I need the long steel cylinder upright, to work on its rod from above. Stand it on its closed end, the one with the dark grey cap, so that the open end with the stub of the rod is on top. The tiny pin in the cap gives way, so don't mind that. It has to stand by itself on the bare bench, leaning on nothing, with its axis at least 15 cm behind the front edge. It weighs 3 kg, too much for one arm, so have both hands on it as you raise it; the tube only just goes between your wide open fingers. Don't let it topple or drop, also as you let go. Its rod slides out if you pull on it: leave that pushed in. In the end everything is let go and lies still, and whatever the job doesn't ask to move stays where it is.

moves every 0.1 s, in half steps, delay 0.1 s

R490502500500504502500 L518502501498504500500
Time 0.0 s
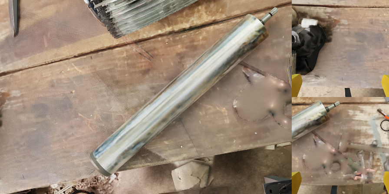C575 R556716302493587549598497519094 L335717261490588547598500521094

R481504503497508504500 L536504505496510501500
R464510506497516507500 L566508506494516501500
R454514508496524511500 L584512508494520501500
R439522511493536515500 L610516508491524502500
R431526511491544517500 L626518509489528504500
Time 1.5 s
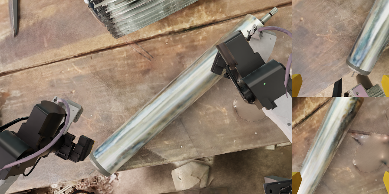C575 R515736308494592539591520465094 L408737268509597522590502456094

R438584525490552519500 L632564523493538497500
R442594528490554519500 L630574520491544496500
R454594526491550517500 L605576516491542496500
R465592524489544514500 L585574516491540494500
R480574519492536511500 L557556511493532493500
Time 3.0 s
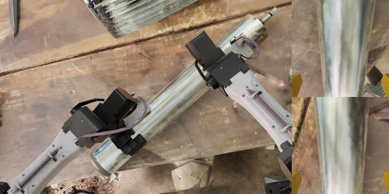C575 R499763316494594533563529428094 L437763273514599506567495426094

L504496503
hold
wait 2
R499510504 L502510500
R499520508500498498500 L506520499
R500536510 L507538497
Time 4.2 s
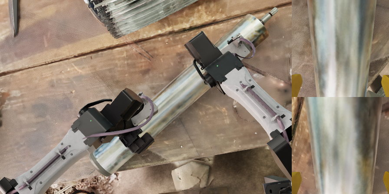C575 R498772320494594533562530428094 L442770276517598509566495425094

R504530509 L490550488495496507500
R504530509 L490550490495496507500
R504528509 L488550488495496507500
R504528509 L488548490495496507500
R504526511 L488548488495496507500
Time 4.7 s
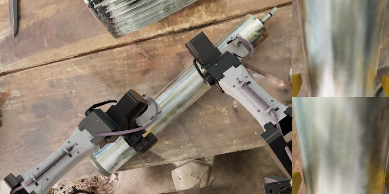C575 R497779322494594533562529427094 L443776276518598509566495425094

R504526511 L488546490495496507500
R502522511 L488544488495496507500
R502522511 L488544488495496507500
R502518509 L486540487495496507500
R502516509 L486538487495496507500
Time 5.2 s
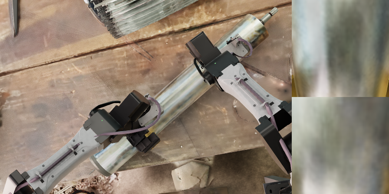C575 R497784323495594533562529427094 L444781277518598509566495425094

R503508507 L484530487495496507500
R503504505 L484526487495496507500
R504500503 L484522487495496507500
R504500503 L484522487495496507500
R504500503 L484520487495496507500
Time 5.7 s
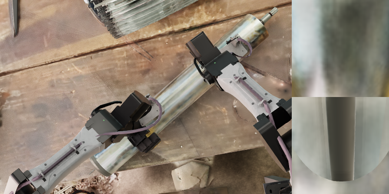C575 R497785324495594533563529428094 L444783277518598509566495425094

R504500503 L484520487495496507500
R504500503 L488516490495496505500
L491510492
L494506497
L496502497
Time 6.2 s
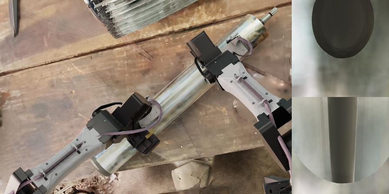C575 R498785324494594533564529429094 L443785275516599507567494426094

hold
hold
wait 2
R500500500500500500480 L500500500500502500480
R502500500500500500480 L500500500500502500480
R500498502502500500483 L500500500500502500482
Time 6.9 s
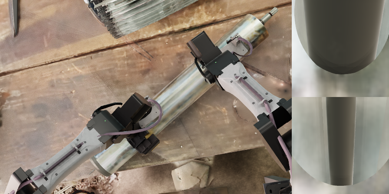C575 R498785324495594532564528429092 L442785275515599506567494426092

R500498502500500500483 L500500500500500500482
R500498502500500500483 L500500500500500500482
R500482502504500501490 L500490502504500501490
R501466504508500500490 L501480504508500500490
R503434507516500499490 L503462505514500499490
R504400509522498500490 L505444507521500498490
R506370511529498499490 L506426509529500497490
R507336516537498499490 L508406512535500498490
R507338520539500499490 L507408516535500498490
R502342531540500501490 L501410527536500501490
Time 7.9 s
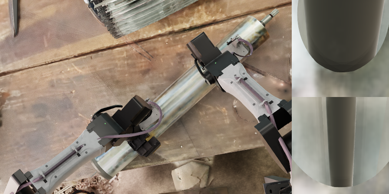C575 R499784322496595530565525429092 L444785272517598505568492427092

R499350536542502504490 L495412538538500503490
R499354536540502505490 L495414540538502503490
R499354536540502505490 L495414540538502503490
R499354538542502506490 L495414540538502503490
R497360538540502505490 L493416539538502503490
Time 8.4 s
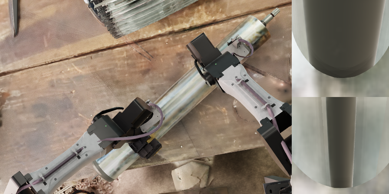C575 R499782321497595532566525429092 L444784271518598506568492427092

R497342538544502506490 L494404542542500502490
R499334536544500506490 L496396542544500502490
R500354531538500505490 L497408536538500501490
R501384525532500504490 L499426528533500500490
R502412521526502503490 L499444526526500501490
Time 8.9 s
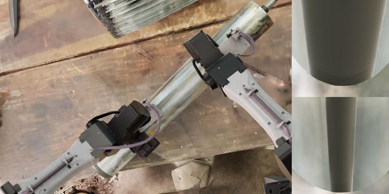C575 R499763324497589546567536435092 L445774275517596521569504428092

R503428519522502502490 L500452522522502500490
R503430517522502504490 L498452520520502500490
R503426517524502504490 L498450520522502502490
R503422517524502504490 L498448522522502502490
R503418519524502502490 L498448522524502500490
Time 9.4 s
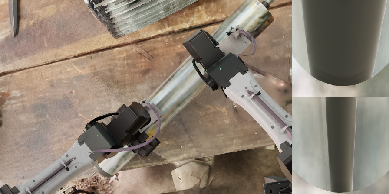C575 R499759324497587549568538437092 L445772275517595524569505428092

R503420519524502502490 L498448524524502500490
R503426519524502504490 L496452524522502502490
R501434516521502506490 L494456521520502502490
R501440516519502506490 L494458519520502504490
R501442516519502506490 L494458519520502504490
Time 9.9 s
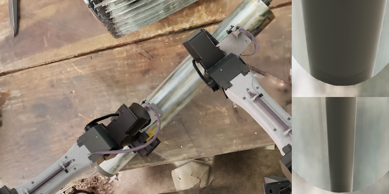C575 R499756325497586551568539438092 L446771276518595526570507429092

R501442516519502506490 L494458519520502504490
R501446516517502505490 L494462519518502503490
R501458514514502503490 L495468517514502501490
R500476512510502502490 L498480512508504500490
R502494509 L503490507
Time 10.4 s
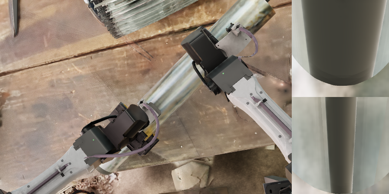C575 R498749325495582557568544441092 L445767278516593534570513430092

R503504505 L504496503
R503506505 L504498501
R504506503 L504498499
R504506503 L504498499
R504506503 L504498499
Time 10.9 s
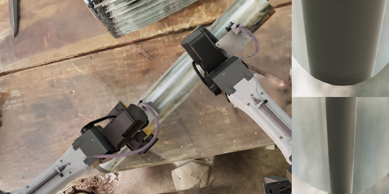C575 R498748326495581558567546442092 L444766278516592535570515430092

R504506503 L507498497
R504506503 L507498497
R504506503 L507498495
R504506503 L507498495
R504506503 L507498495
R504494503502500498490 L509494498501502496490
R504482503507500497490 L510488500505500497490
R504456503513498496490 L514480503513498494490
R505432505521496494490 L517470507520498493490
R503404505530494491490 L519460510528496493490
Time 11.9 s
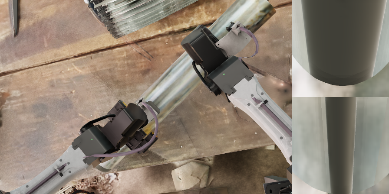C575 R499747326496580559567546442092 L444766279516592536569516429092

R499386504534492492490 L519452510532492492490
R493396503532492494490 L512454502530492493490
R490396500532490492490 L510454500530492493490
R486396497530488491490 L514456501530490491490
R486406499528488491490 L514462501526492491490
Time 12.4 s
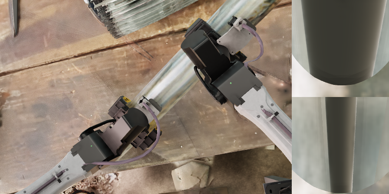C575 R500731327497569572570553452092 L448760284519583552571525434092

R486400497530488489490 L516460503528490491490
R485394495532488490490 L518456503530490491490
R487400495530488489490 L516458501528490491490
R485392493533488488490 L518456503532490490490
R481386490533486488490 L517454505532490490490
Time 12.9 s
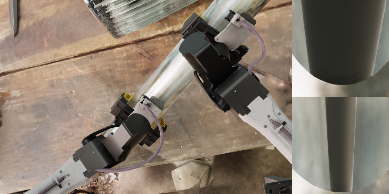C575 R500717328497557582575556464092 L451754287520573565576530442092

R483398493531486487490 L516458503530490491490
R481394490531486487490 L517456505532488492490
R480390486533484486490 L521456508533488488490
R480404488529486487490 L520462504528490491490
R480402486529486485490 L523462506530490489490
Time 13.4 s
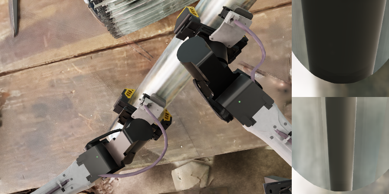C575 R498700328495542590580555478092 L455748291521559578581534452092

R475400483532484482490 L531464510531488485490
R476418485526484482490 L527474507527490489490
R475418483526482478490 L535478511527490485490
R471418482527482475490 L544484516528488481490
R463416481530480469490 L550490524531486475490
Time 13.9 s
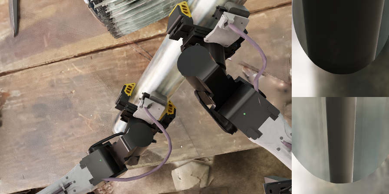C575 R496684326494526596585553492092 L458739295521542588586536463092

R457418478531478465490 L550494526531484473490
R454424475531476465490 L549494530529484473490
R452428473531476465490 L549494532529484475490
R451434468531476465490 L553492534529484473490
R451438466529478463490 L554492537529486473490
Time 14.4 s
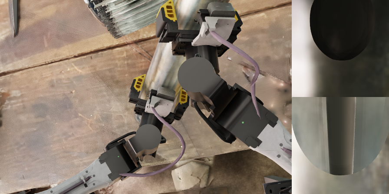C575 R492670323490507599593537506092 L467736302520519596593526475092

R450452464529478463490 L552498536529486473490
R449466466527480464490 L549506534527488477490
R452484473520480471490 L532514526517488485490
R453500477515482474490 L529522522513490486490
R453506479513482476490 L525526521512492488490
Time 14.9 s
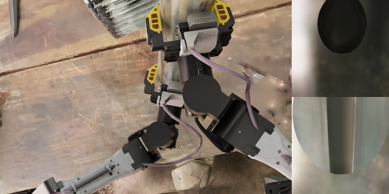C575 R488659318486491599597517515092 L477731309518497598598512483092

R451510481513484476490 L522528522512492488490
R452512483510482478490 L516528521510492490490
R456510484510482481490 L512526521507492493490
R456510484509484483490 L511524518507492495490
R455510481510482481490 L508524520509492496490
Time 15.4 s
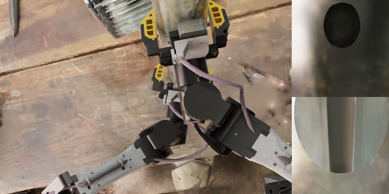C575 R486659317485487598598508516092 L481732312517490598599505484092

R455512481510482481490 L508524522509492494490
R456514484509482483490 L505526519507492495490
R458514486507482487490 L499526516504492499490
R460512486504482489490 L495522513504492501490
R462508487504482491490 L493520513502492502490
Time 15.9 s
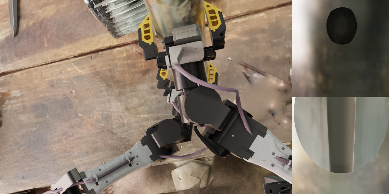C575 R485659316484485598599502516092 L484733313516485598599500484092

R462508487504482491490 L492520513502492502490
R462508487504482491490 L492520513502492502490
R463508489503484493490 L492520511501492504490
R469506492503486494490 L492518509499494504490
R477504494503488494490 L497514507499498506490
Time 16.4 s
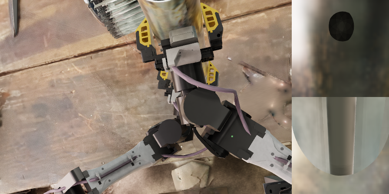C575 R483660315481484597598500519092 L483733314513484598599499487092

R481500494503490496490 L499510504499500506490
R485500495503492496490 L504510503501502506490
R489498496501494496490 L506508503501504506490
R490500498 L508508501501506506490
R492498499 L510508502499506506490
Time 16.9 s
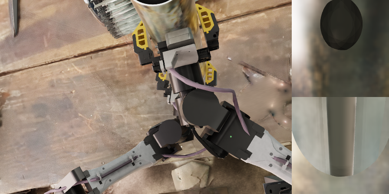C575 R481660315479484596598499522092 L482734314510484598599499490092

R494498499 L510508502499506504490
R494500499 L508508501499504504490
R496498499 L508508501499504504490
R496498499 L508508501499504504490
R496496499 L508506501499504504490
R496494499 L508504501501504504490
R496494497 L506504501501504504490
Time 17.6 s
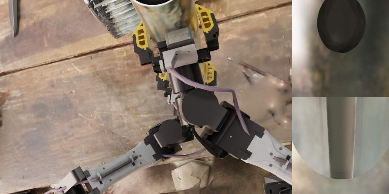C575 R481661315479485596598499522092 L482734314510484598599499490092

R496494497 L506502499501504504490
R496494497 L506502499501504504490
R496494497 L506502499
R496494499 L506502499
R496494497 L506502499
R496494499 L507502497
R496494499 L507502497
R496494497 L507502497
R496508499 L507512497
R496522497 L507522497
R496540499 L507538497
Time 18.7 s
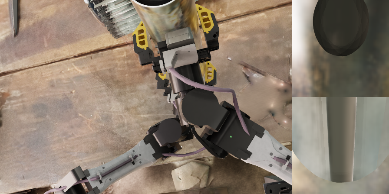C575 R481661315479484596598499521092 L482734315510484598599500490092

R496558499 L507556495
R498568500 L508566491
R498566498 L508566487
R500560498 L507558487
R503552496 L507552487
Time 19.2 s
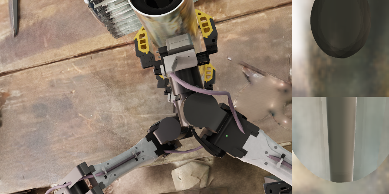C575 R481668315479483596598499521092 L481742317510482598599500490092

R503548496 L507546487
R505544495 L507542487
R505540495 L507540487
R505538495 L505536487
R505534495 L505534487
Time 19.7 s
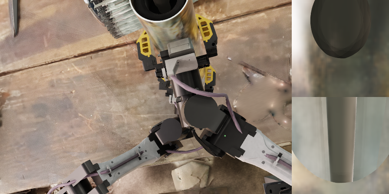C575 R481673315479483596598499521092 L481746317510482598599500489092

R505534495 L507532487
R505528495 L507528487
R505524495 L507524487
R505524495 L507522487
R505524495 L505522487
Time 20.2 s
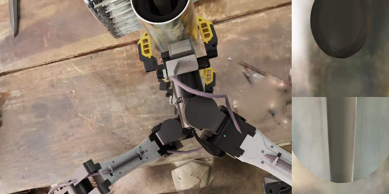C575 R481674315479483596598499521092 L481748317510483598599500489092

R505524495 L507522487
R503524494 L505522487
R500524498 L504522489
R494524501 L504522491
R491524504 L503522493494502499490
R489522506497498495490 L501522494494502497490
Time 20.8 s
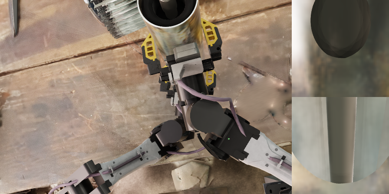C575 R483674314479482596598501521092 L482748316511482598599502490092

R487514506497498495490 L501514494494502497490
R487504506497496495490 L501504494494502497490
R487504506497498495514 L501504494494502497514
R487502504 L501504494494502497500
R487504506 L501504494494502497500
R489524514491502506500 L501502494495504483500
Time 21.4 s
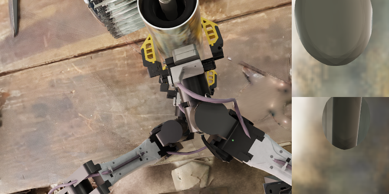C575 R483671312475479595597494524094 L482748316511483598599510490094

R486538522486506510500 L501504496494504479500
R486540522486506512500 L501504496494504479500
R486540522485506514500 L501504496494504479500
R486544522486506512500 L501502496496504479500
R488548520484506511500 L501502496496502479500
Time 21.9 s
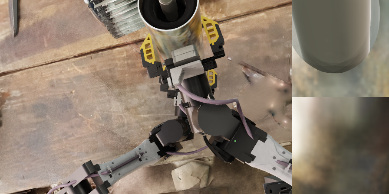C575 R483669312474478594597493525094 L482748316512484598599510490095

R493542515486504510500 L501502496497502481500
R499528508490502510500 L503502494497502481500
R499516504494502509500 L505502495499504486500
R502514502495502505500 L505502495498504489500
R502512502 L505504495499502494500
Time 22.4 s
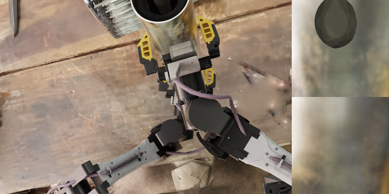C575 R481673314476482595597498524094 L481748316511484598599504490095

R504510503 L505506495
R504508503 L505506497
R504508503 L505506497
R504508503 L505506497
R502508502 L505506497
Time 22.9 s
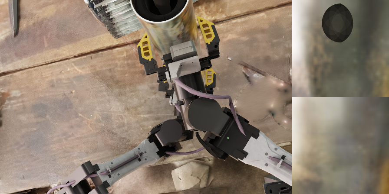C575 R481673314477482596597500524094 L481747316511484598599502490095

R502506502 L505506497
L505506497
L502506498
L501506494
L500506492
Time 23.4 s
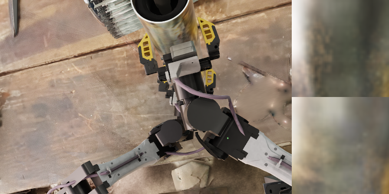C575 R481674314477483596597500523094 L481747315511484598599502490094

L497506483
L496508479
L495508473
L493506470
R500496498 L493502462
